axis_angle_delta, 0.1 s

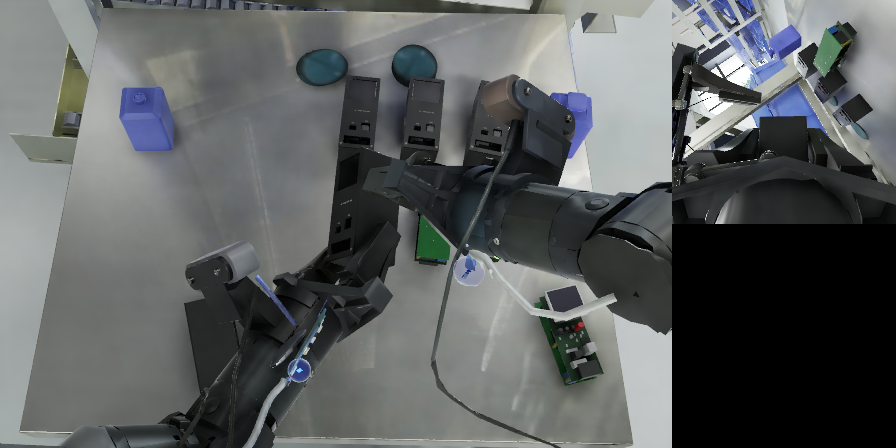R 255 -51 189, 49 52 -70, 6 78 62, 58. L 226 -10 158, 83 -52 -19, 15 55 -82, 40. Camera -4 20 712, 41 -1 -91, 1 -100 2

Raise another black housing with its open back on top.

right position: 0.0 -0.7 0.6; rotation: -0.70 -0.10 -0.71 1.3; gripper: 5.8
left position: -0.7 2.3 0.5; rotation: -0.89 0.45 0.12 21.3; gripper: 0.0
